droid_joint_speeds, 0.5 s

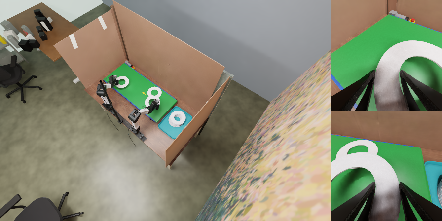R joints 1 93 47 7 -12 -8, 438 -212 133, 79 18 -59, 23 -97 1, 49. L joints 35 88 39 11 0 -1, 336 483 118, 65 44 -61, 57 -82 2, 51. Camera -278 -984 2001, 34 30 -89, 66 -75 0

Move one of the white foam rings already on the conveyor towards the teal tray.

[0.35, 0.06, 0.05, 0.02, 0.04, 0.02, 0.52, -0.02, -0.03, -0.08, 0.05, 0.01, -0.01, 0.50]
